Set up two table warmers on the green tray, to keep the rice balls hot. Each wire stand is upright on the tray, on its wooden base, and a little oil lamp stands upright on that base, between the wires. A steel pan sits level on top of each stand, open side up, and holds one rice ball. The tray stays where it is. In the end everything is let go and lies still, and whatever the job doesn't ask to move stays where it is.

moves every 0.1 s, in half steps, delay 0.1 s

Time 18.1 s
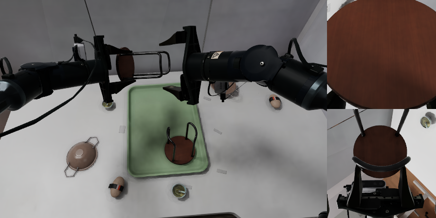C555 R498595350428549549506575434096 L474608361580535549494424565070

hold
R480514518502502500500
R461530537502504498500
R443544551502506496500
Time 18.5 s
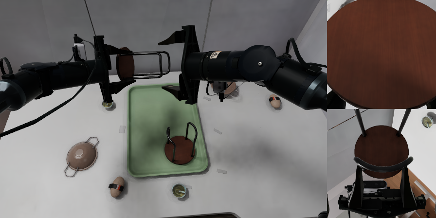C555 R495596352429548551505576435096 L475608360580535548494424564070

R437552555500508496500
R446546548
R455536538
R474520524
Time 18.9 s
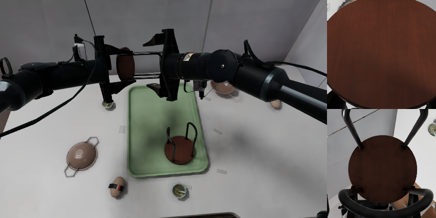C555 R487604360431550553505576435096 L475608360581534548494424564070

R487510511
R496504504502500500460
R498504502502500500460
R498504500500498500460
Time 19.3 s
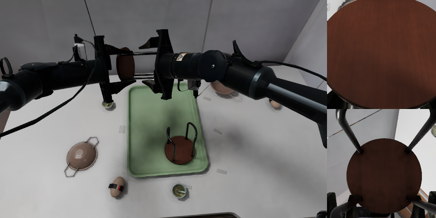C555 R484605362431550553505576435069 L474608360580534549493424564070

R502502502500500500473
R502502502500500500473
R502502500500500500473
L502502498498500500526
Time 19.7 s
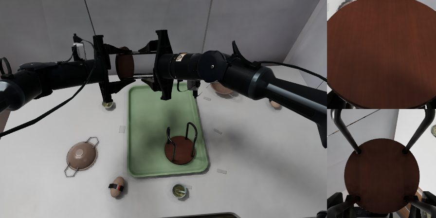C555 R484605362431550553505576435069 L474608361580534549493424564070

L502502498498500500526
L502502498498500500520
R500496500 L500506500
R500490500 L500506502
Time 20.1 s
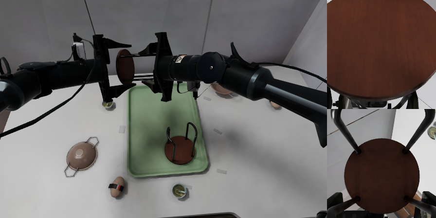C555 R484607361432551552506576435069 L475607360581534549493423564095

R500490500 L500506502
R502492502 L500504502
R502492502 L478470480508500501500
R500492500 L455434458516500501500
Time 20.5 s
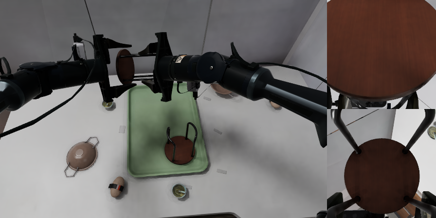C555 R484607361431551552506575435069 L475606360581533548493424564095

R500492500 L432440430517500515500
R500494500 L417466417516498529500
R506504502507492491490 L431518418516496554500
R510514503514482481490 L448554427518494572500
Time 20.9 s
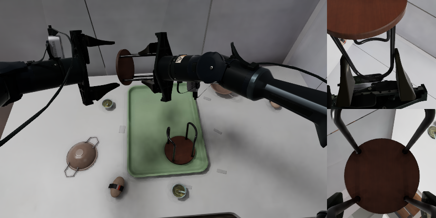C555 R484607361431551552507576435069 L463597347576538553503417555095

R516532501523468464490 L452570448525492580493
R520548502528458452490 L449572466531492585493
R522560504531450444490 L443574481535496587492
R522568504533444439490 L441576489537500587495
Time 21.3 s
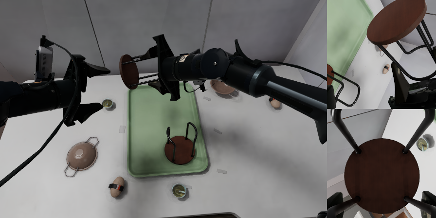C555 R487612361433558546535580450069 L457606338554559560541419543087

R526572504536442435490 L442578495537508587493
R526574502536442433490 L448578498539514588495
R528572502536444435490 L464580499539526586493
R530572505536444435490 L480580500539536584494
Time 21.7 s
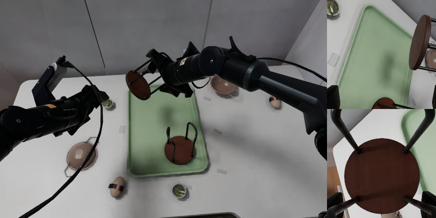C555 R491622361441572538571568482069 L450620335529567568578442524078

R530572507536444435490 L504582496536546577492
R530572507536442435490 L523590494532554573495
R530572507536444435490 L550592482529566563495
R526572502536442435490 L568590474528574555500
